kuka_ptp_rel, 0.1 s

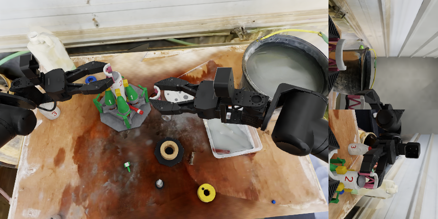R joints -39 -64 47 -127 -63 21 15, 451 -5 248, 36 88 -31, 93 -37 3, 45. L joints -71 50 -100 -64 90 -31 -64, 544 135 226, 19 -98 2, -98 -19 2, 45. Camera 155 -5 761, 44 -3 -90, -7 -100 0

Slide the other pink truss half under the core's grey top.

R: PTP_REL {A1 -1.16, A2 1.33, A3 0.41, A4 1.77, A5 0.47, A6 0.14, A7 1.21}
R: GRIP(0.0)
L: GRIP(0.0)
